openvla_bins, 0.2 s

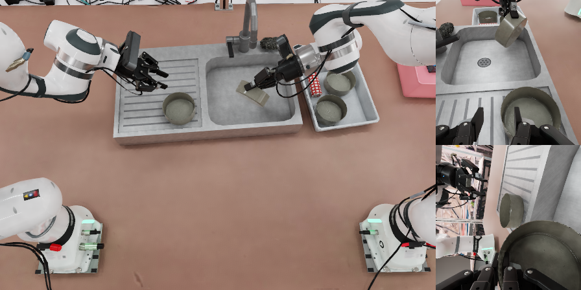R 103 -191 976, -89 37 26, 32 10 94, 10. L -181 -217 992, 77 24 59, -1 93 -36, 43. Camera 1037, -1 -36 -93

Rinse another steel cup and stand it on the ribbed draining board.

123 135 127 152 129 114 1 128 128 128 128 128 128 122
